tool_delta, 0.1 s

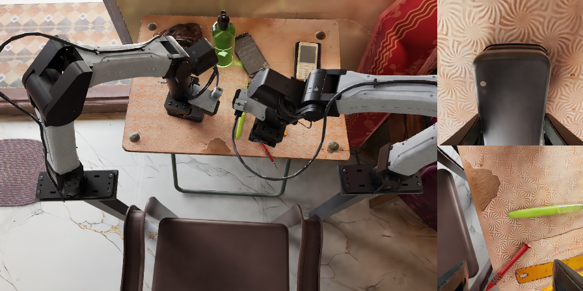R 81 769 331, -39 91 12, 31 0 95, 65. L -105 853 429, 1 100 2, -26 2 -96, 45. Camera 886, -1 94 34, 100 2 0

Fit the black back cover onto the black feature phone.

R500500500500500500501 L501500503500500500496
